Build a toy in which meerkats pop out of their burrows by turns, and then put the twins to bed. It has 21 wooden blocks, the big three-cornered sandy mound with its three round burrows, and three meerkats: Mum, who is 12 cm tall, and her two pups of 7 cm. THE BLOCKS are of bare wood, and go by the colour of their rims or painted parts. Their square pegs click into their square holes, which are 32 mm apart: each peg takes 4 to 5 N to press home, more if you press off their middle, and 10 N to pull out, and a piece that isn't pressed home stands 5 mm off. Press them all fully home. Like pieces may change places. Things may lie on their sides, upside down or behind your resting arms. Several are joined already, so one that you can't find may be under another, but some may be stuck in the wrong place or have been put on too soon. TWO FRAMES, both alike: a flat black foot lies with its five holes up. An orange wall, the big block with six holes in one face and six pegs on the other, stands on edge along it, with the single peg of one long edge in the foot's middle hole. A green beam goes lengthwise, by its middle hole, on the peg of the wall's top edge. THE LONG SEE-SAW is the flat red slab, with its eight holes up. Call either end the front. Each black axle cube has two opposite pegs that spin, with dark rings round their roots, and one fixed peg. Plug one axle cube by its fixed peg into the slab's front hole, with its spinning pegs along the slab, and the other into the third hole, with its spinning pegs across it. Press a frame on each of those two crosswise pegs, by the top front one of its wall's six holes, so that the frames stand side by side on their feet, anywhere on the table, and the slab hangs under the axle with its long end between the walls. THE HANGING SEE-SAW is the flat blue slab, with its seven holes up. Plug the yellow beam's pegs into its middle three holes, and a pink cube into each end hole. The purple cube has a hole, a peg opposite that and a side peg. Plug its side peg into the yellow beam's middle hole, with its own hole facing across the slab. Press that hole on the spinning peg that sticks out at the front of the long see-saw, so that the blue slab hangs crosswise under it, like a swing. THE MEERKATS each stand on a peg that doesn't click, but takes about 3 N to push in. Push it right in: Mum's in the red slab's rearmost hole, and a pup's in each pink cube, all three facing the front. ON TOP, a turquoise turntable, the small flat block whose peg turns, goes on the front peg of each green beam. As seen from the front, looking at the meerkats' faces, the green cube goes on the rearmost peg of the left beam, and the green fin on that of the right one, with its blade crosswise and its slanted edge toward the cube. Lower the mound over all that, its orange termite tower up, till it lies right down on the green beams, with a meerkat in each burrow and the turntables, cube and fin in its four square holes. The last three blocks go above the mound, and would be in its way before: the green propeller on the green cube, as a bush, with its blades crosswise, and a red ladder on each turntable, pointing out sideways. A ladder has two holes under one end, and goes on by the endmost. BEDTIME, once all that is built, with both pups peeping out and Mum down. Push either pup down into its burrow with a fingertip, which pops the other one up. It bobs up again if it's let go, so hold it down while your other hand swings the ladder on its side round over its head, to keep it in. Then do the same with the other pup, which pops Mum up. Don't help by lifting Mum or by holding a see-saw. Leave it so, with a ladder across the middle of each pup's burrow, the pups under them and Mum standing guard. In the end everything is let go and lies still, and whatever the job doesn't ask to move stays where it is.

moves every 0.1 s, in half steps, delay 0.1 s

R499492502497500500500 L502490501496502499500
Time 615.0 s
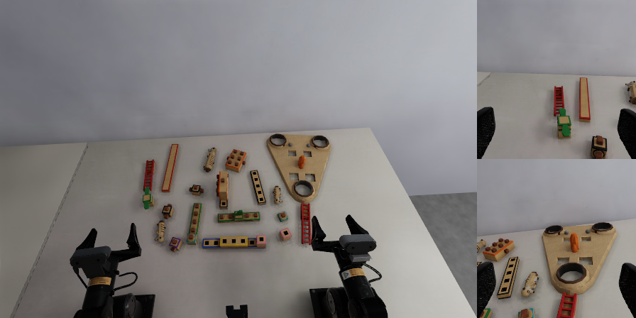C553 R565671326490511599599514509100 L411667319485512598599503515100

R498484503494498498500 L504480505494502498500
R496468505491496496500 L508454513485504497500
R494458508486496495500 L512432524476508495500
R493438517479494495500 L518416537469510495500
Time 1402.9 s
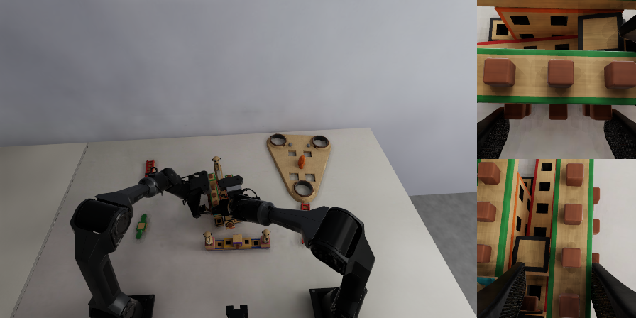C553 R492701353483585549596504526051 L469709361548587511522500402077

R512502504
R512502504
R512502504
R517496500499504492500 L500500500
R523488495498506486500
R524470483497506488500
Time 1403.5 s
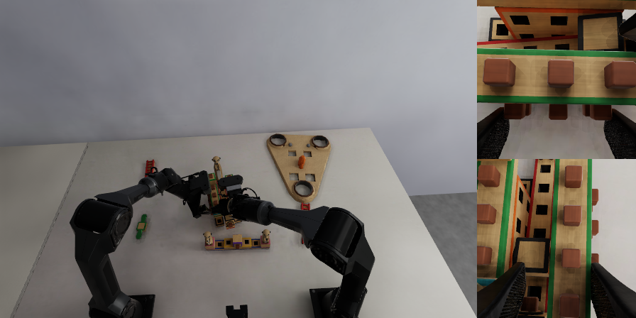C553 R492701354483585549597504526051 L469708361548587511523500403077

R527458473497504490500
R527462448490508493500
R536480430484516491500
R545508417476522485500
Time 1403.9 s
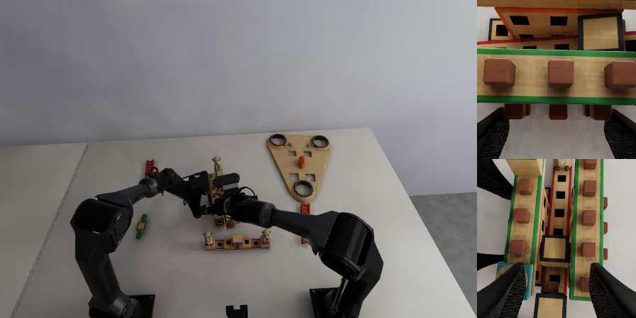C553 R489691348480584550596506528051 L469709361548587511523499403077

R548524409473526483500
R549530425474524484500
R551532426476524482500
R553534422474524481500
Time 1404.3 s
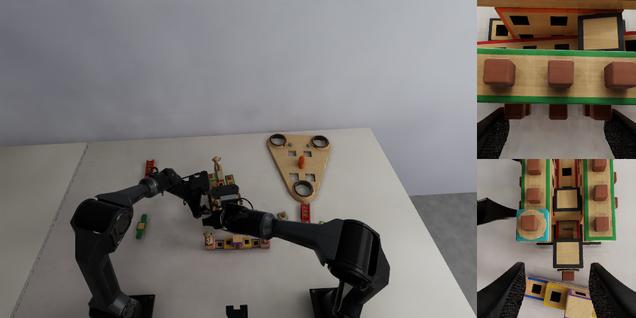C553 R488690335484589542597508521051 L469709361548587510523499403077

R555534426475524480500
R558536433478524479500
R558534443481522479500
R557532455484520478500
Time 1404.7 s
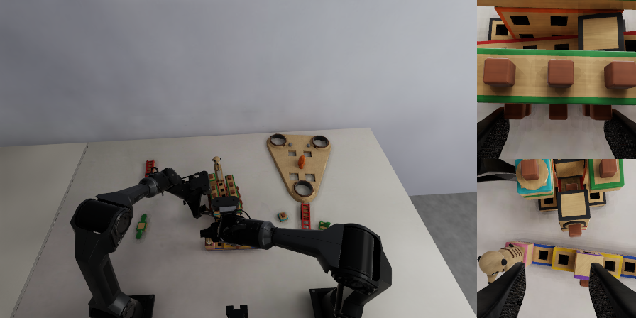C553 R489692324487593535599509513051 L469709361548587510523499403077

R557528462485518479500
R554526472487514481500
R553530484490512480500
R552534493491512481500
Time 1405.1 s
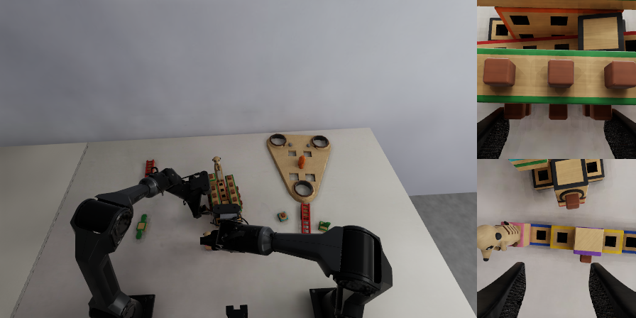C553 R489693318489595531599508509051 L469709361548587510523499403077

R551538497494512481500
R550540499494510481500
R547542499493510483500
R544540500493508483500
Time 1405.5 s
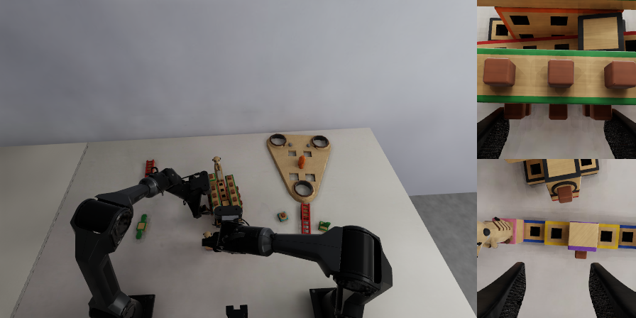C553 R491695317491595530599507508051 L469709361548587510523499403077

R543536502493508483500
R543530502494510481500
R544528500496510482500
R543528502496510482500
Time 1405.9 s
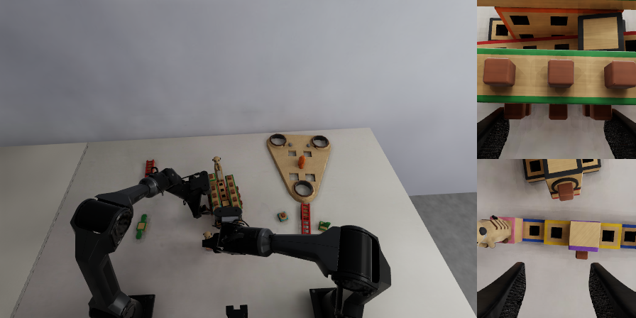C553 R491696317491595529599507508051 L469709361548587510523499403077

R545526503496508482500
R545526503496508482500
R545526503496508482500
R545526503496508482500
R545526503496508482500
R545526503496508482500
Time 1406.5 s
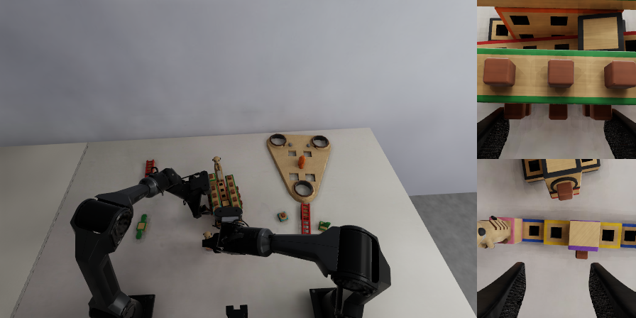C553 R491697317491595529600507507051 L469709361548587511523499403077

R538520502496506485500
R529512504497506488500
R519506504497504493500
R513504502
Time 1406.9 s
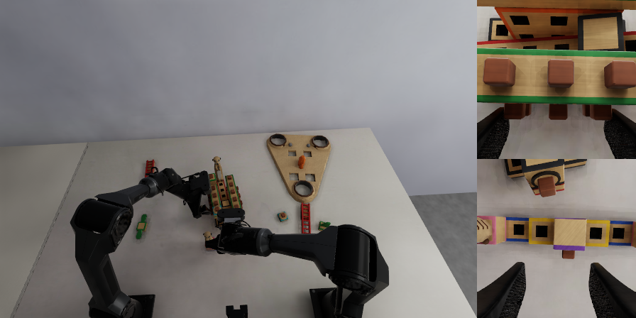C553 R494699317496596528600502505051 L469709361548587511523499403077

R512504501
R510504500
R510502500
R510502500
R510502500
R509502501
R509502501
R509502501
R507502500
R507502500
R508502499
R507502500
R507502500
R510502500
R513502499498502496500
R516502499497504493500
R516500499497504493500
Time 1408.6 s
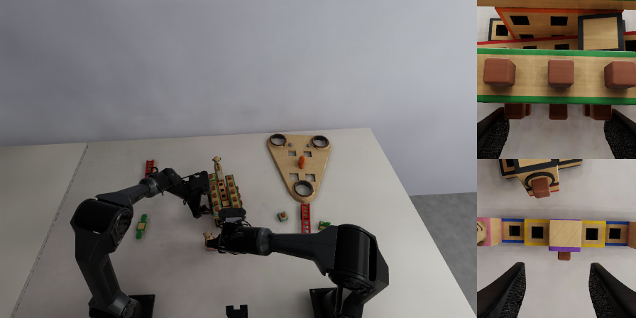C553 R495700317497596528600501505051 L469709361548587511522499403077

R514500498496504495500
R510500500
R506508502
R505518504
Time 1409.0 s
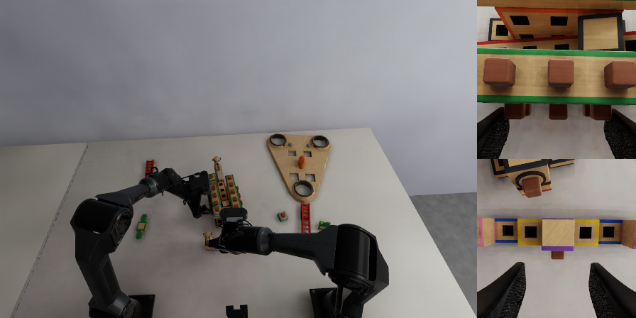C553 R496700317499596527600500503051 L469709361548587511522499403077

R504532508
R503542510
R499532509
R497528510
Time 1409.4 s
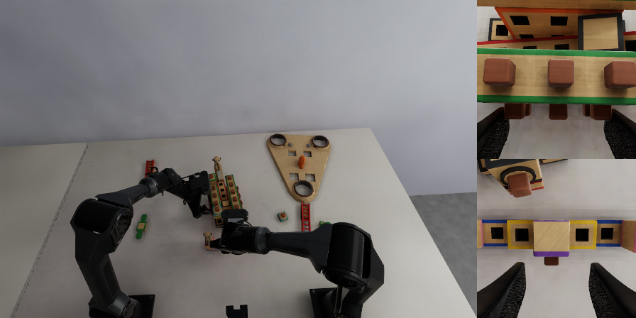C553 R498704318502597525600498503051 L469709361548587511522499403077

R499526512
R499528512
R500522510
R500518507
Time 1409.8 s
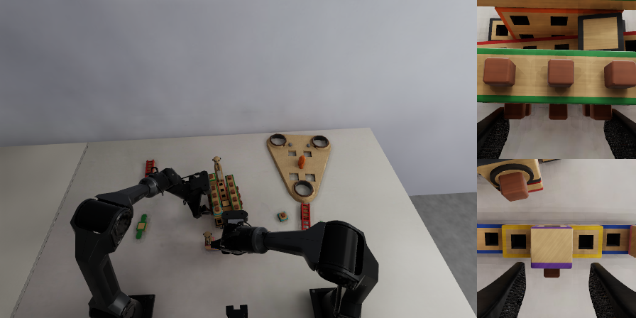C553 R498708319501597525600498503051 L469709361548587511522499403077

R500516507
R500518507
R500514507
R500514507
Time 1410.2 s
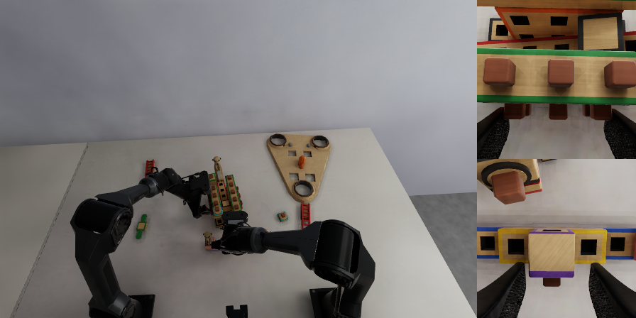C553 R497711320501597525600498503051 L469709361548587511522499403077

R500516507
R501512506
R501508506
R502502504
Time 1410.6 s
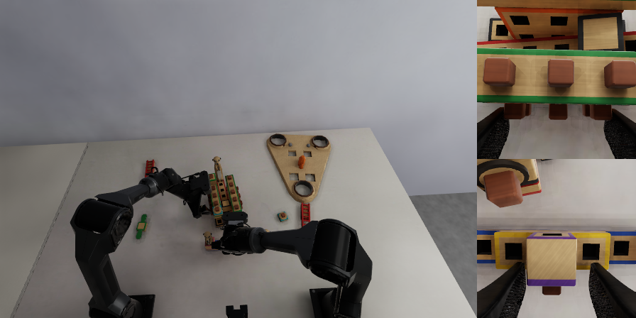C553 R497713320501597525600498503051 L469709361548587511522499403077

R500502503
hold
hold
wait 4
R502500501500500500460
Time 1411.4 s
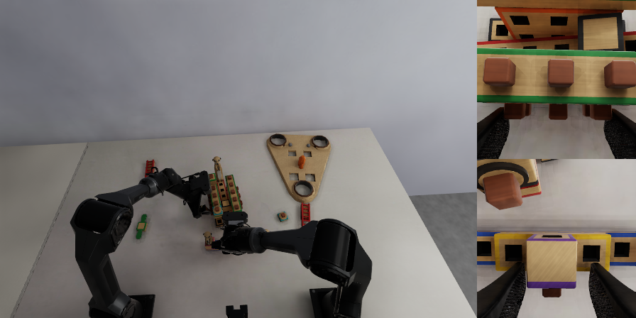C553 R497713321501597526600498503051 L469709361548587511522499403077

R502500501500500500460
R502500501500500500465
R502500501500500500471
R502500501500500500471
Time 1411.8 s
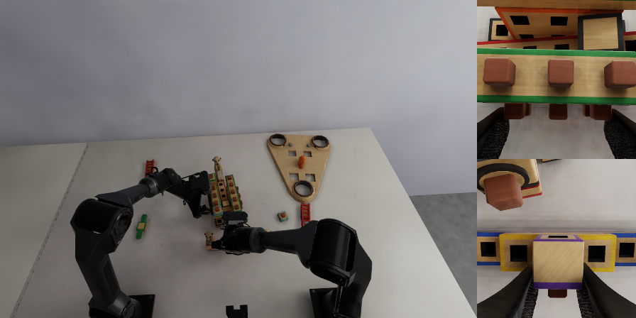C553 R497713321501597526600499503031 L469709361548587511522499403077

R502500501500500500471
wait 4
R502490501
R502480501
R501454498498498499490
R495428496497494498490
R487416488487484498490
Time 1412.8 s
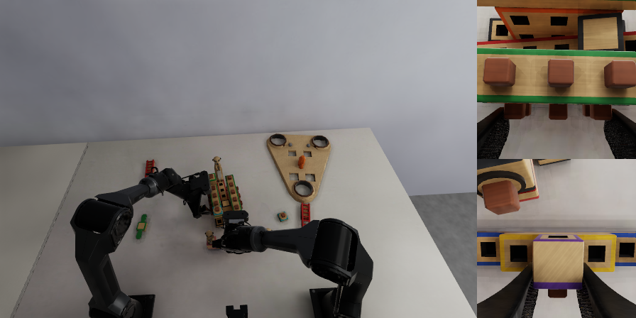C553 R498711321501597525600498503031 L469709361548587511522499403077

R480420480477474498490
R476444482471468499490
R472466487473468500490
R479480492482478502490
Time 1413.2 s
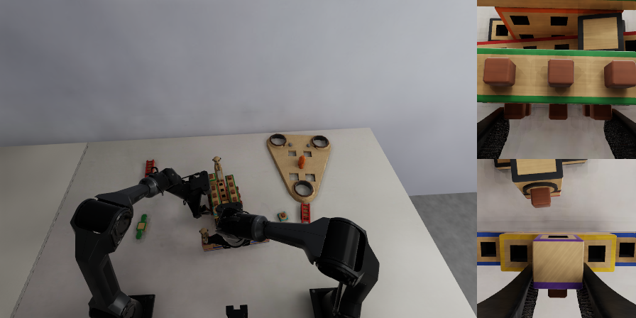C553 R495701320500599515599498516031 L469709361548587511522500403077

R485494497489488502490
R490500500494494501490
R490502503
R488502506
